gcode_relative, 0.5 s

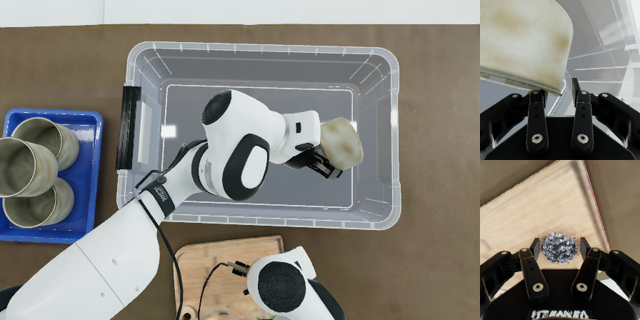R 280 -45 25, -17 6 -98, -34 -94 0, 62. L 533 -205 99, -24 -71 -66, -56 -46 69, 35. Camera 467 -14 861, 11 2 -99, 0 -100 -2

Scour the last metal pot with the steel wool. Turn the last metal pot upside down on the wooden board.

T1 G91 G1 X-0.8 Y-0.8 Z0.5 A-0.1 B0.3 C0.0 S22.2
T2 G91 G1 X0.0 Y0.0 Z0.0 A0.0 B0.0 C0.0 S0.0
